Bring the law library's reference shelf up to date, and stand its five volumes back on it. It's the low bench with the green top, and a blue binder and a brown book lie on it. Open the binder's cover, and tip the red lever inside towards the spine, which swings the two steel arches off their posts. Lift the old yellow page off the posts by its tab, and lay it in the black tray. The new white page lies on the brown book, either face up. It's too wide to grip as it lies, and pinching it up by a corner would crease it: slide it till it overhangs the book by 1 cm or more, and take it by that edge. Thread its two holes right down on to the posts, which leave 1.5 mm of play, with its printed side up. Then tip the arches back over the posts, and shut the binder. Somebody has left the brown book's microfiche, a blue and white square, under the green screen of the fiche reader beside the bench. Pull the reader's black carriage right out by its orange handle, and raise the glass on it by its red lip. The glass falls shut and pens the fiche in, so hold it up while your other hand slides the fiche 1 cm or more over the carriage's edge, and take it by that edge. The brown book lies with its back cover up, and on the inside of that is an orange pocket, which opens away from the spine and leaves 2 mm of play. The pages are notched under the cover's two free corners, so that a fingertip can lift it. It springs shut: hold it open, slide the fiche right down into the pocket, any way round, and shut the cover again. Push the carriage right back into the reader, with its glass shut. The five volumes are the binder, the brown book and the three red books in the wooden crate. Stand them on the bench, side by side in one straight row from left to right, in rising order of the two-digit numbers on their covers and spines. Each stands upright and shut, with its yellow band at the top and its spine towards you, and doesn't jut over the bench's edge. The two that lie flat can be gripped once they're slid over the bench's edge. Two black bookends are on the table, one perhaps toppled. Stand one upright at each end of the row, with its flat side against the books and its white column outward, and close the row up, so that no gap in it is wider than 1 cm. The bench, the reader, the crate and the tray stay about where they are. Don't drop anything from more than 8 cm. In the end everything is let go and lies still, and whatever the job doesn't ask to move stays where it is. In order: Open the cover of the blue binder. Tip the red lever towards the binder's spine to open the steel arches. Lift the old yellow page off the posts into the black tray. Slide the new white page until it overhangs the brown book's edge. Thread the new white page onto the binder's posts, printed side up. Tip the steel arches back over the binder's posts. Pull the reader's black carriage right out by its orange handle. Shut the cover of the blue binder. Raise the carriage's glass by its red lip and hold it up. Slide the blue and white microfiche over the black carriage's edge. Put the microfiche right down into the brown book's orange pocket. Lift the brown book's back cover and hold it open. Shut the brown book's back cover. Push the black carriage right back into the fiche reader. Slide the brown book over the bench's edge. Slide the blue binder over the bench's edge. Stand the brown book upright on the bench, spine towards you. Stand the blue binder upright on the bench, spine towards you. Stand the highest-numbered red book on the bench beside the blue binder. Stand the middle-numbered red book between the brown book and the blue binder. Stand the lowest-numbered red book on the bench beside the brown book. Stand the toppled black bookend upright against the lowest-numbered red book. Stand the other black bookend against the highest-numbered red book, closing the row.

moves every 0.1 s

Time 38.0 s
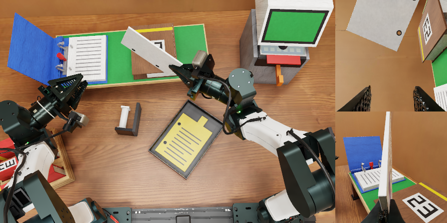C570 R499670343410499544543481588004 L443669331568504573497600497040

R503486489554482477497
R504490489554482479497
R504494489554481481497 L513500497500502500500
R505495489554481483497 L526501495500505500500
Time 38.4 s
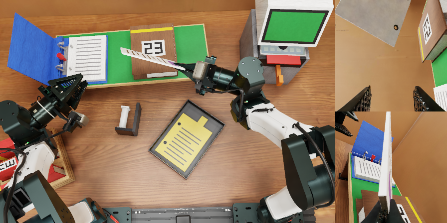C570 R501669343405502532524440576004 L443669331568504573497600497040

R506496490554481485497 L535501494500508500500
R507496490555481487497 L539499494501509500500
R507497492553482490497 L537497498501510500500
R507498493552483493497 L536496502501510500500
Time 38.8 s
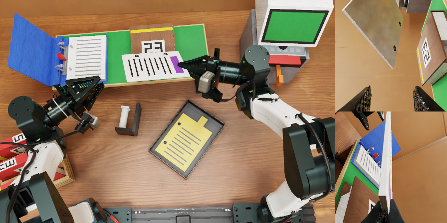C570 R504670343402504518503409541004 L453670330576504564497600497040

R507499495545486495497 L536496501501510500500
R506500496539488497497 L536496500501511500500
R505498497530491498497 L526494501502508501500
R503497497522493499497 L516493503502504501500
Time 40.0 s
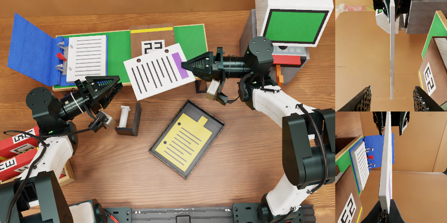C570 R506669343400504505496400493004 L466670329584505553496600497040

L501497501
L501497500
L500498500
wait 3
L505499505500498500500
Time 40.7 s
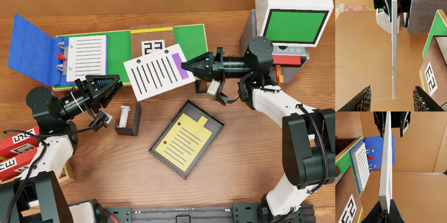C570 R506670343400504505496400494004 L466669330584504554496600498040

L509500511500496499500
L515500512500497499500
L518503513499497499500
L517506511497499499500
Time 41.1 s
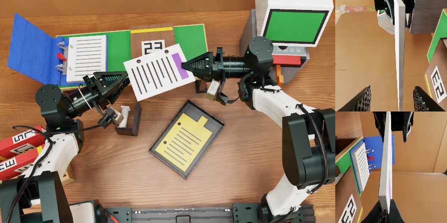C570 R506670343400504505496400494004 L472668332584503554496600501040

L516506509497500499500
L508506507497499499500
L503506505497499499500
L500506504497499499500
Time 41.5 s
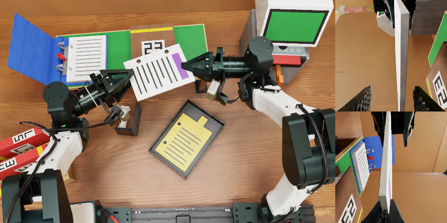C570 R506670343400504505496400494004 L475668333584503554496600501040

L500506504497499499500
L500506503497500499500
L500506503497500499500
L500505502
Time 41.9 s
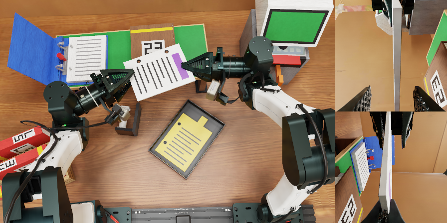C570 R506670343400504505496400494004 L475669334584504554496600499040

L500502501
hold
hold
hold
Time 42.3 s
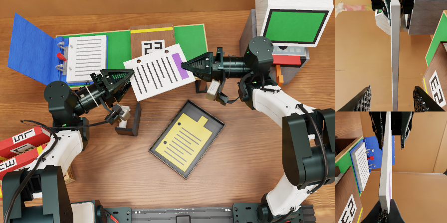C570 R506670343400504505496400494004 L475669334584504554497600498040

L501500500500500500460
L501500500500500500460
L500500500500500500485
hold
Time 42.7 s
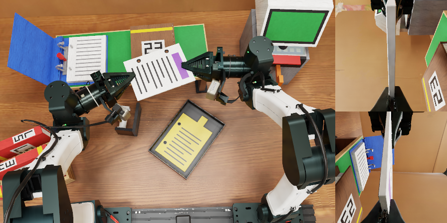C570 R506669343400504505496400493004 L475670334584504554497600497004

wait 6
R500500499500500500527
R500500499500500500527
R500500499500500500517
hold
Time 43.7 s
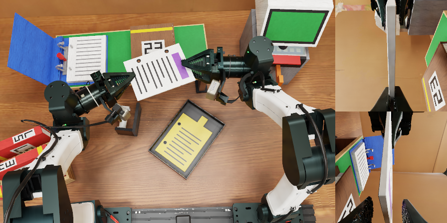C570 R506669343400504505496400493030 L475670334584504554497600497004

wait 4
R509500503500504500500
R519498506501508501500
R532499517498514501500 L487502508500485500497
R539502527492519501500 L473504516499471500497
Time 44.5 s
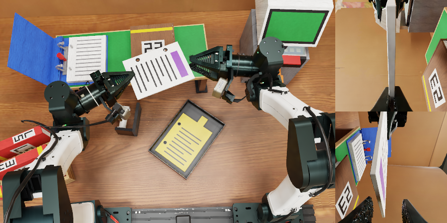C570 R512667345401503511496401490030 L475670335583504556497600497004

R541502524485525506500 L459507519498457500497
R541499516481528511500 L450509520498450500497
R540500506473531516506 L443512519497446501497
R542501503468533519506 L441514517496445501497
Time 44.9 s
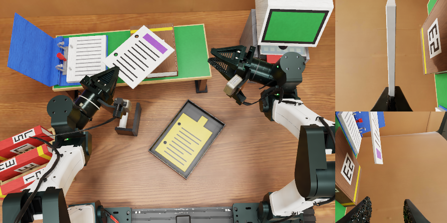C570 R525666350407499536502400502033 L465671340552505585498600495004

R543505502466534521506 L440517515496444501497
R545508502466535522500 L440520513496444501497
R546513503465536522505 L450514513498450501497
R547515502466537522500 L459508515499456500497
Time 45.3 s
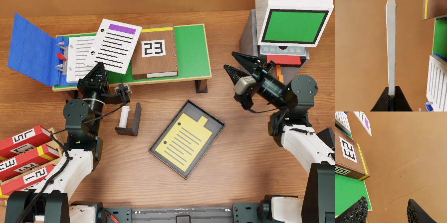C570 R538667347424501565526409532040 L453674346505508600499600492004

R548514501468537521505 L469513513499468500497
R549516500469537521500 L476513513501477499497
R549512501471537521505 L473527504499485499497
R548507501474537520500 L471540497497491499497
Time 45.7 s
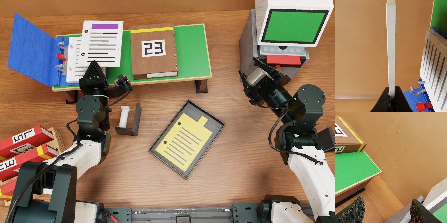C570 R552672343453519586559435547046 L446681351479507598500600493004

R547509500474537520505 L472536494497495499497
R547507501475536519500 L473534494496497499497
R546510502474536519505 L479523497
R544517502473536518500 L481517498500501499497
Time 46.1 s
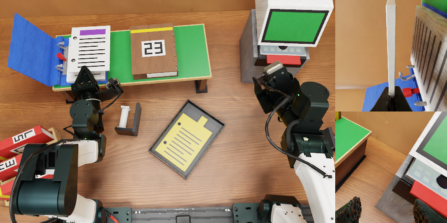C570 R565680339478545587584464540053 L437687350473506596500600493004

R542518501473536518505 L485516497499500499497
R542519501474535517500 L490516497
R539520500475533516505 L495513496
R536520500475531515500 L497510496
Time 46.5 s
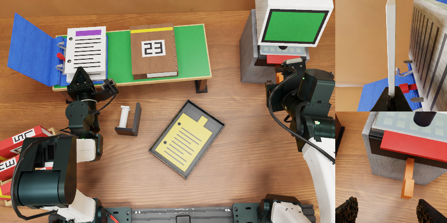C570 R576688335495571571598489517059 L434689351473506596500600494004

R525524509483522511500 L498509496
R516526519492514507500 L498509496
R508525524498507504500 L497509496
R505522527500504502500 L498509496
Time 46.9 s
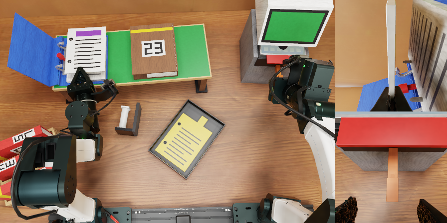C570 R580694340499576565600498504059 L434690351473507596500600493004

R503521520 L498508496
R502521514497501500500 L499505497
R502515508497501500500 L499502499
R502512505497501500500
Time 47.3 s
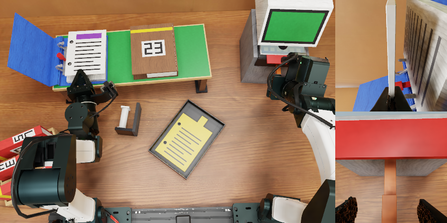C570 R581698343499577564600499502059 L434691350474508596501600492004

R502508505
R502507505
R502507505
R501506505
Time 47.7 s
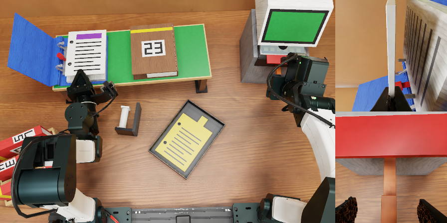C570 R581700344499578563600499502059 L434691350474508596501600492004

R501504504
R501499504
R501497503
R501498502
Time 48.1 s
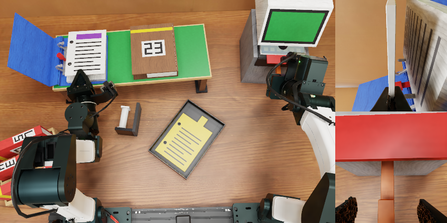C570 R581700344500578563600499501059 L434691350474508596501600492004

hold
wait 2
L499502500
L498504499
L496506499
